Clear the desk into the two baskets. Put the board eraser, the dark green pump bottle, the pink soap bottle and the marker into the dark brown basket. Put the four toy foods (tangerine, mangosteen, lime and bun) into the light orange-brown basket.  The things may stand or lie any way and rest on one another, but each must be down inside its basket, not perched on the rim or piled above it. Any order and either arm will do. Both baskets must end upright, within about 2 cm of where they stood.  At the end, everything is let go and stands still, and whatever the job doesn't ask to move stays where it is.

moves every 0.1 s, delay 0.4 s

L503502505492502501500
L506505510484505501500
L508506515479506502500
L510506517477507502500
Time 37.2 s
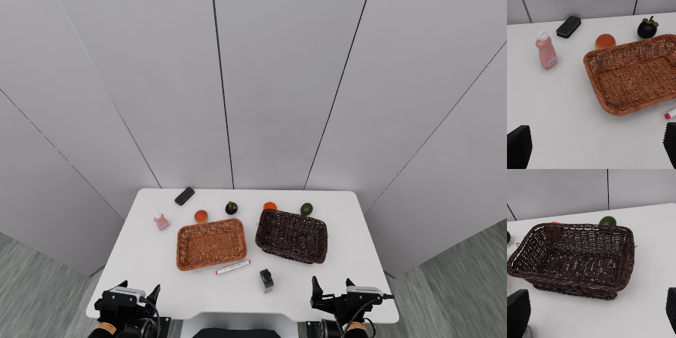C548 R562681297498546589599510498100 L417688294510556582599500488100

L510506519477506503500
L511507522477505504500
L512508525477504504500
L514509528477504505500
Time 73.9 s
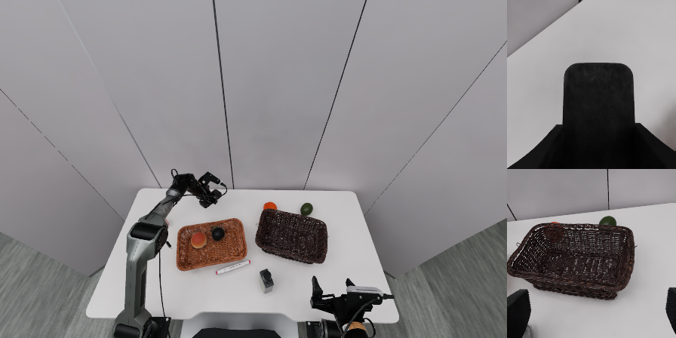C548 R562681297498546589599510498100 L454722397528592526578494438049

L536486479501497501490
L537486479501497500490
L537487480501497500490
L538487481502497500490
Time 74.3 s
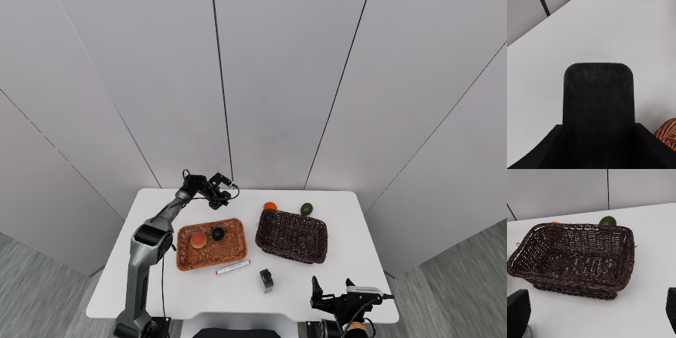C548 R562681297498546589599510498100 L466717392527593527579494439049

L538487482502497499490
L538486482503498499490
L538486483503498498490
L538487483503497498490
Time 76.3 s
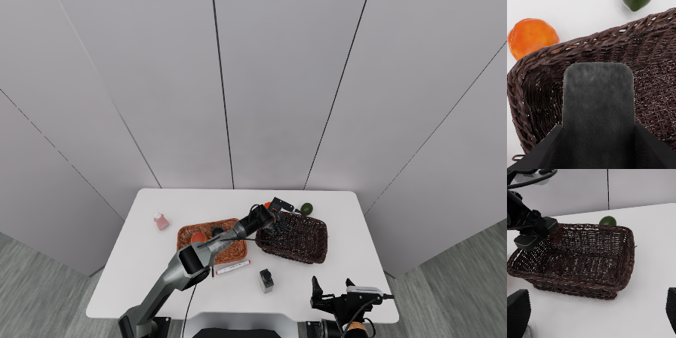C548 R562681297498546589599510498100 L529716361528589536585494447049

L519534498
L514525500502500498490
L512520501502501498490
L510517502502501497490
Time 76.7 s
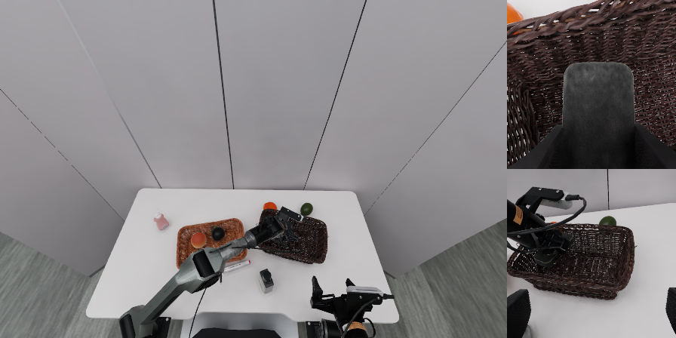C548 R562681297498546589599510498100 L536728357527589536586495449049

L509515502502501498490
L508513502
L507513501
L506511501
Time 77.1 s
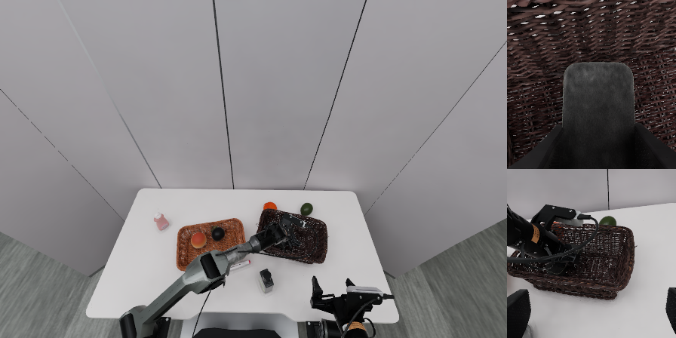C548 R562681297498546589599510498100 L539737357527589536586495449049

L506510501502500498490
L506509501502500498490
L506510502502500498490
L504510500
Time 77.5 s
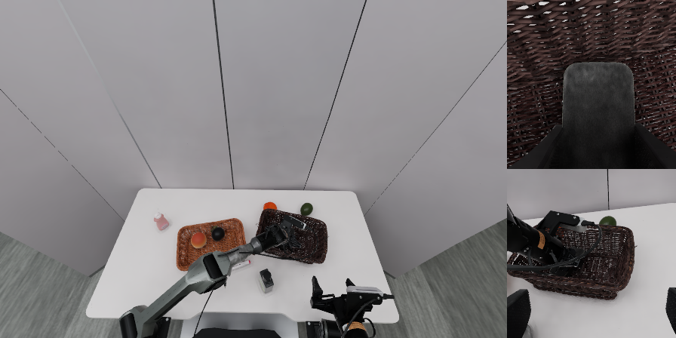C548 R562681297498546589599510498100 L541741357528589536585494448049

L504507500
L504504500
L504502500
L503501500
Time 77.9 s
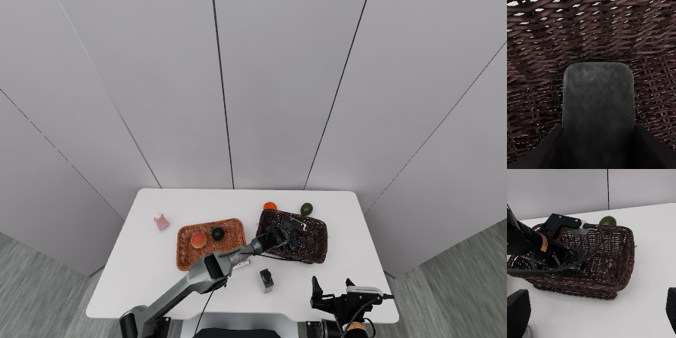C548 R562681297498546589599510498100 L542743357529588537585494448049

L503501500
L503501500
L501501500
L500502500
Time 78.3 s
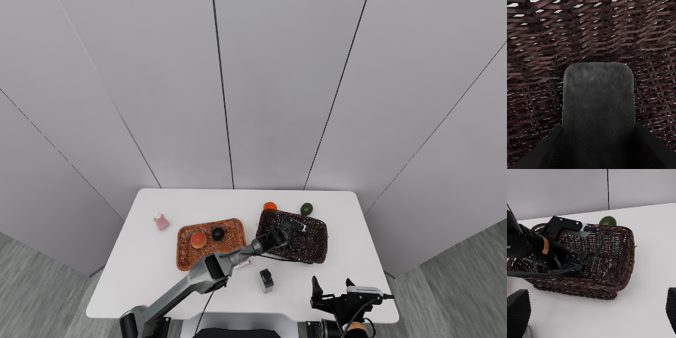C548 R562681297498546589599510498100 L542744357529588537585494448049

hold
hold
hold
hold
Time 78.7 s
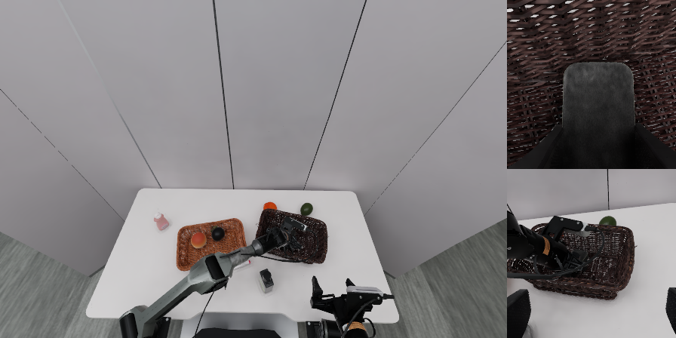C548 R562681297498546589599510498100 L543744357530588538585494448049

hold
L500499500500500500517
L500498500500500500517
L500497500500500500515
L500496500
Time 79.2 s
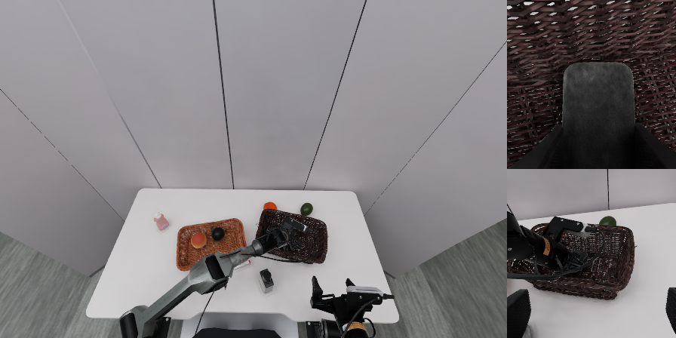C548 R562681297498546589599510498100 L543745357529588538585494448049

L496484499
L492473498
L486461497500499500500
L483453497
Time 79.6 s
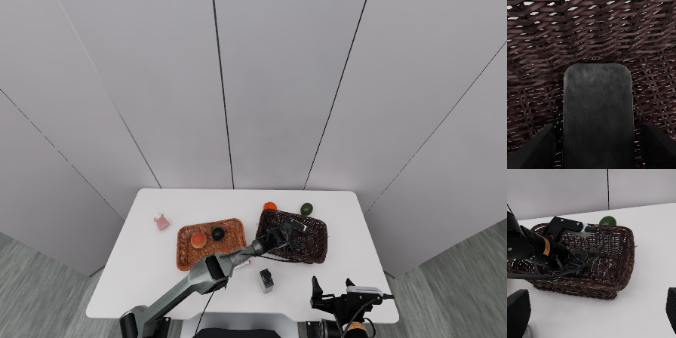C548 R562681297498546589599510498100 L543745357529588538585494448064

L480452498499498501500
L484466498
L479470497
L473471496498499502500
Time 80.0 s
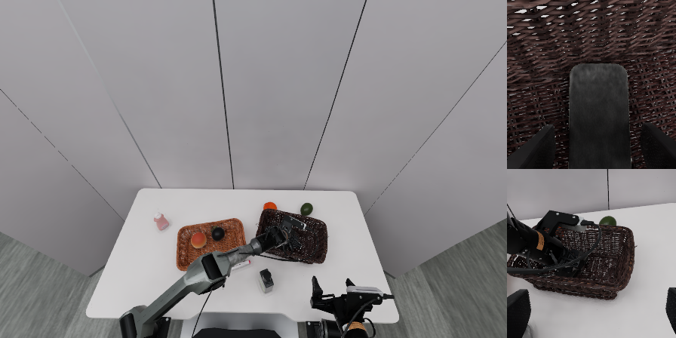C548 R562681297498546589599510498100 L541738356530588538585494448064

L468468494498499502500
L475471496
L473473495499500502500
L468474492498500503500
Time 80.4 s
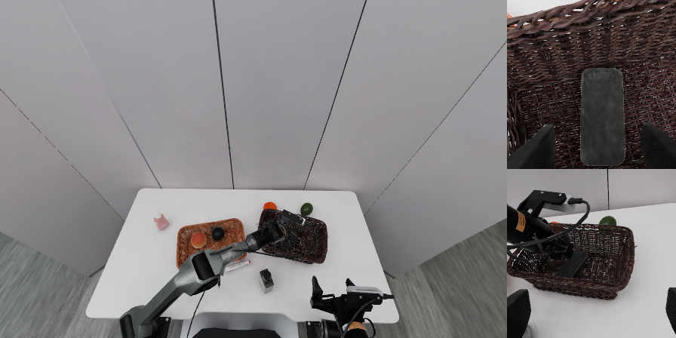C548 R562681297498546589599510498100 L537726355529588539586494449064

L465476490497501503500
L462476490497501503500
L461476489498501502500
R501500509492500501500 L458479487498502503500
